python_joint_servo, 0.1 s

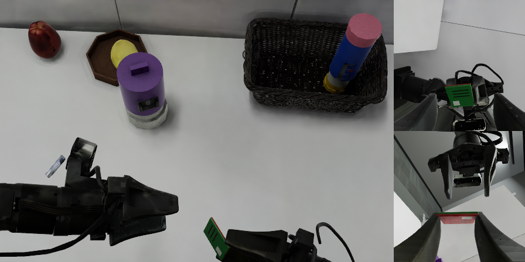R joints 35 53 -19 -54 -54 -22, 134 -50 339, 26 95 14, 33 -22 92, 33. L joints -24 59 -52 -68 59 -13, 166 39 365, 14 -93 -33, 19 -30 93, 49. Camera 16 -16 951, 41 3 -91, 7 -100 0
right.servo_j([0.613, 0.923, -0.324, -0.940, -0.940, -0.381])
right.gripper.move(0.033)
left.servo_j([-0.427, 1.028, -0.906, -1.185, 1.029, -0.223])
left.gripper.move(0.049)

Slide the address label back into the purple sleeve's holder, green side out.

right.servo_j([0.612, 0.926, -0.321, -0.932, -0.960, -0.396])
right.gripper.move(0.023)
left.servo_j([-0.450, 1.012, -0.866, -1.221, 1.012, -0.261])
left.gripper.move(0.050)
